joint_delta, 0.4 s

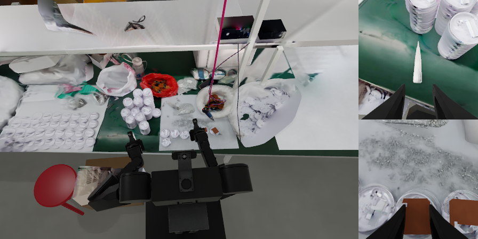R joints -5 2 16 -95 -3 -4 60, 441 -110 33, 62 12 -78, 20 -98 0, 31. L joints 3 -38 -37 118 25 61 -56, 366 282 92, 65 17 -74, 26 -97 1, 37. Camera -182 32 1351, 48 -3 -88, -8 -100 -1

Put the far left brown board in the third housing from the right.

R499498499509502496493496 L500500500500500500500501
